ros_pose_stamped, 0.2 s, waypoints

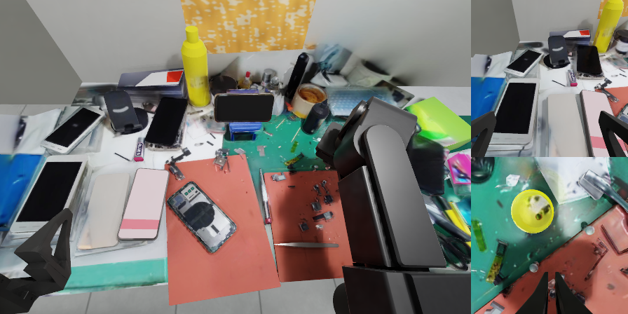R 567 -253 51, 17 -12 -98, -62 -79 -1, 6. L 441 242 148, 94 2 -35, 2 -100 0, 99. Camera 364 -4 422, 52 -9 -85, -6 -100 7
right_pose: {position: {x: 0.5667, y: -0.2529, z: 0.0511}, orientation: {x: 0.940, y: -0.324, z: 0.101, w: 0.032}}
right_gripper: {position: 0.0064}
left_pose: {position: {x: 0.4406, y: 0.2419, z: 0.1479}, orientation: {x: -0.820, y: -0.009, z: -0.572, w: 0.008}}
left_gripper: {position: 0.0992}

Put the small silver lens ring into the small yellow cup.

right_pose: {position: {x: 0.5892, y: -0.2704, z: 0.0674}, orientation: {x: 0.955, y: -0.257, z: 0.141, w: 0.033}}
right_gripper: {position: 0.0012}
